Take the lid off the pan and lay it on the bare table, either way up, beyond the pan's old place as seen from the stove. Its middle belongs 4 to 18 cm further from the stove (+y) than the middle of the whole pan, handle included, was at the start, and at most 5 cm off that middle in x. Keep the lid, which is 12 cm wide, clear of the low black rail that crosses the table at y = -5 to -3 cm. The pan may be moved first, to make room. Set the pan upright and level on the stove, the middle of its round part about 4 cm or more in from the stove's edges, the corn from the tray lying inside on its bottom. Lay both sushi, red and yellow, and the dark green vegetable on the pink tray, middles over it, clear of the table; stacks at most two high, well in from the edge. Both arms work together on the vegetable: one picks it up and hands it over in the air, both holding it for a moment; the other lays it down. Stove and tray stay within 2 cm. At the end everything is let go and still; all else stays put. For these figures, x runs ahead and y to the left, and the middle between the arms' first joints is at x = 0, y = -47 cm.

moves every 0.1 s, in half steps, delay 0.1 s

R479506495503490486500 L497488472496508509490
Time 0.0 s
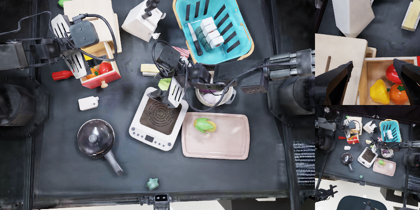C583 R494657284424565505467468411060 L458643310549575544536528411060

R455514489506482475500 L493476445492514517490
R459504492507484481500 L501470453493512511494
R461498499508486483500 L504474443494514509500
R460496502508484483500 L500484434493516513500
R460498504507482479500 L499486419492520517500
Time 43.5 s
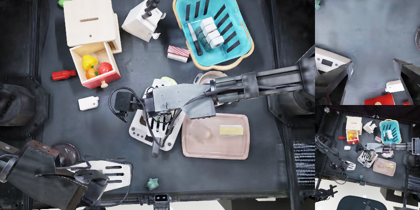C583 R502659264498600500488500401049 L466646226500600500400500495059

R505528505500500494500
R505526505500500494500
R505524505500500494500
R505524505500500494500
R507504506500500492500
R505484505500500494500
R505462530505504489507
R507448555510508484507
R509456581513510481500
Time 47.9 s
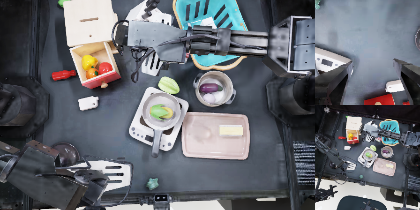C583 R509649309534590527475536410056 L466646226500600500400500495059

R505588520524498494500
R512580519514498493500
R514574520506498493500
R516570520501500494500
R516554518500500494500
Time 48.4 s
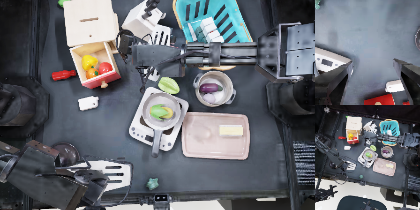C583 R509662312533586538476547415056 L466646226500600500400500494059

R520548519500502492500
R521544522500502492500
R520544519500504492500
R520542519500504492500
R519540515500502494500
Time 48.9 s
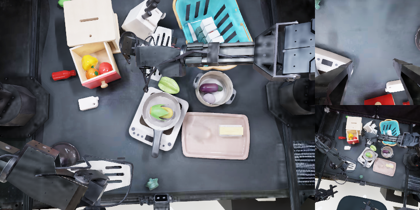C583 R511667314533586538476547415056 L466646226500600500400500494059

R519540515500502494500
R519538515501502494500
R518536517502502492500
R517532513500502492500
R516528512500504494500
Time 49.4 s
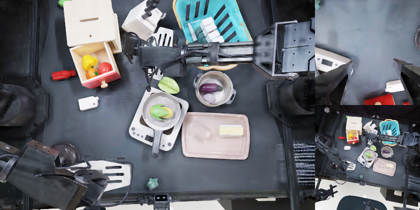C583 R512670316532586539476547415056 L466646226500600500400500494059

R516524510500504494500
R514524510500502494500
R514522510500502492500
R514522510500502494500
R514522510500502494500
R514522510500502494500
R512520509500502494500
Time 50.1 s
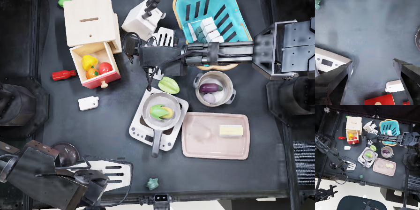C583 R512671316532586539476547415056 L466646226500600500400500494059

R512520509500502494500
R512520509500502494500
R512520509500502494500
R512520509500502494500
R512520509500502494500
R512520509500502494500
R512520509500502494500
R514520510500502492500
R513516507500502494500
R509512504
R507512504
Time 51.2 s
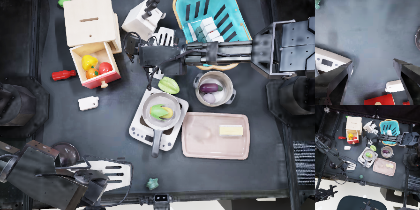C583 R513672317534586539476548415056 L466646226500600500400500494059

R507512504
R507512504
R507512504
R507512504
R507512504
R507512504
R507512504
R507512504
R507512504499502496460
R505512503499502496460
R505508503499502498460
R504508501500500498461
R502508500500500498461
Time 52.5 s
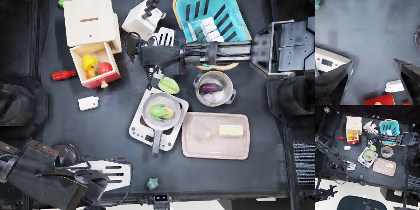C583 R513673317535585539476548415040 L466646226500600500400500494059

R503508503500500498461
R497494495
R491478487
R474454473498498500490
R457436458496494501464
R450424436493492502464
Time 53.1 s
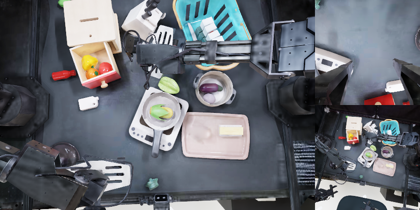C583 R512668316536585538476548415037 L466646226500600500400500494059

R451422422491490504464
R463430419491490504490
R474440421493490504490
R484460449495494503490
R488476472
